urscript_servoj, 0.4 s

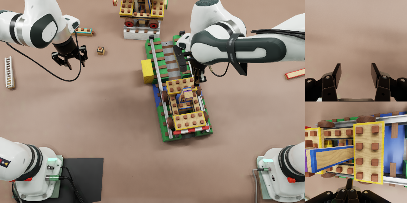R joints 11 8 34 -122 8 113 -58, 307 -157 182, -33 -5 -94, 93 17 -34, 0. L joints -22 -7 1 -141 -6 127 -31, 397 359 177, -15 -5 -99, 25 -97 1, 55. Camera -93 19 1035, 35 1 -94, 0 -100 -1
servoj([0.1885, 0.1414, 0.5999, -2.1344, 0.1327, 1.9805, -1.0191]) # right
rq_move(255) # right
servoj([-0.3827, -0.1190, 0.0158, -2.4582, -0.1120, 2.2137, -0.5447]) # left
rq_move(96) # left

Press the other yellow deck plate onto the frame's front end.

servoj([0.2119, 0.1926, 0.5852, -2.1080, 0.1070, 1.9942, -0.9950]) # right
servoj([-0.3072, -0.1778, 0.0967, -2.5034, -0.0717, 2.1592, -0.4124]) # left
rq_move(95) # left
